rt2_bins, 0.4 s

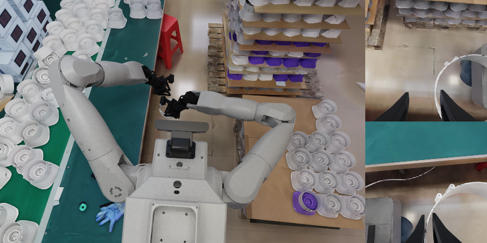R 459 105 410, -1 67 -75, 100 -6 -7, 9. L 582 98 455, 6 -60 -80, -100 -6 -3, 35. Camera -187 -15 1496, 49 2 -87, 5 -100 1

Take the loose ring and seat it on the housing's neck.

0 129 83 120 127 127 102 255 126 168 148 127 127 149 152
